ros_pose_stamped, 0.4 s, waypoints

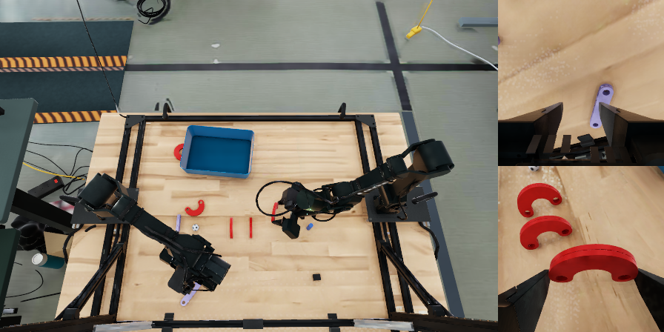R -29 -89 48, 3 73 -68, 93 -28 -25, 71. L -215 190 53, -19 19 -96, -50 -86 -7, 41. Camera -289 18 1036, 40 -1 -92, -1 -100 1
right_pose: {position: {x: -0.0289, y: -0.0886, z: 0.0475}, orientation: {x: -0.763, y: -0.508, z: -0.236, w: 0.322}}
right_gripper: {position: 0.0713}
left_pose: {position: {x: -0.2145, y: 0.1896, z: 0.0533}, orientation: {x: -0.958, y: 0.253, z: 0.116, w: 0.067}}
left_gripper: {position: 0.0410}

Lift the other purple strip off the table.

right_pose: {position: {x: -0.0508, y: -0.0824, z: 0.0435}, orientation: {x: -0.697, y: -0.572, z: -0.286, w: 0.324}}
right_gripper: {position: 0.0305}
left_pose: {position: {x: -0.2286, y: 0.1818, z: 0.0533}, orientation: {x: -0.942, y: 0.281, z: 0.169, w: 0.072}}
left_gripper: {position: 0.0413}
